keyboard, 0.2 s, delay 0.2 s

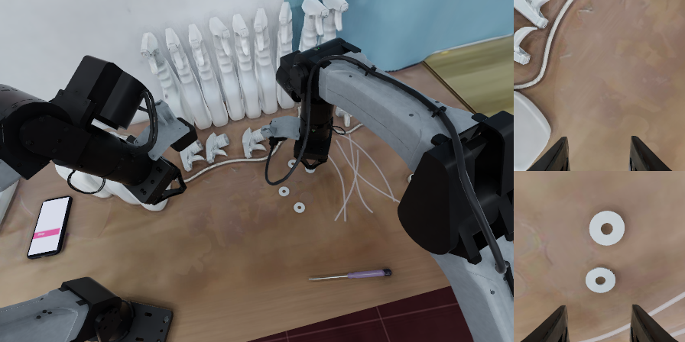R 77 502 333, 2 100 -1, 26 1 97, 40. L -189 392 227, 22 94 25, 76 -1 -65, 40. Camera 552, -8 85 52, 100 9 0

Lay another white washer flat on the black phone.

R> f3 w2 i1 x1 L> x1
